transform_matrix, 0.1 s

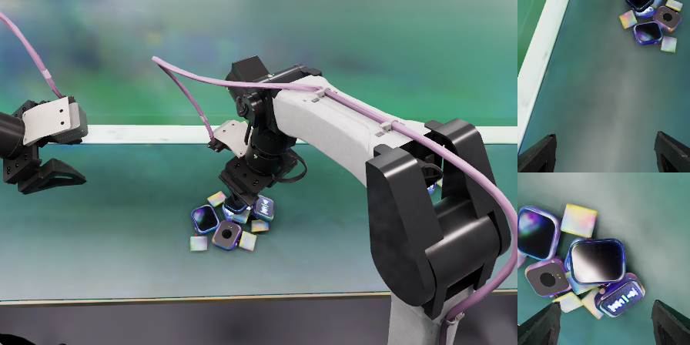R 330 -40 76, -1 14 -99, 70 -70 -11, 62. L 342 231 150, 15 -59 -79, -97 -24 -1, 67. Camera -7 2 715, 50 -7 -86, -4 -100 6
right matrix: 0.712 0.702 -0.014 0.330 0.697 -0.704 0.140 -0.040 0.088 -0.109 -0.990 0.076; gripper: 0.062
left matrix: 0.187 -0.970 0.153 0.342 -0.769 -0.241 -0.592 0.231 0.611 -0.007 -0.792 0.150; gripper: 0.067

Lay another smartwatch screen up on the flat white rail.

right matrix: 0.696 0.718 -0.011 0.330 0.708 -0.685 0.171 -0.032 0.115 -0.127 -0.985 0.083; gripper: 0.063
left matrix: 0.186 -0.971 0.152 0.342 -0.770 -0.240 -0.591 0.231 0.610 -0.007 -0.792 0.150; gripper: 0.068
